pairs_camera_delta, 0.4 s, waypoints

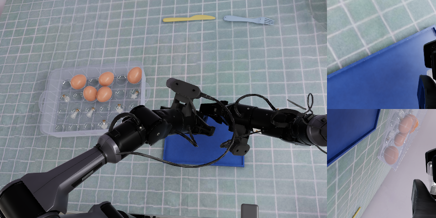R 109 2 802, -77 -17 62, -60 -14 -78, 19. L 94 22 801, 58 -4 81, 77 34 -54, 14. Camera 863, -21 -38 -90

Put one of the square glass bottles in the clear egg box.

R: position x=+4 y=-13 z=-1 rotation rx=-0.3 ry=+0.2 rz=+0.7 grip=-1 | L: position x=-2 y=+5 z=+2 rotation rx=-0.9 ry=-0.8 rz=+0.7 grip=-6
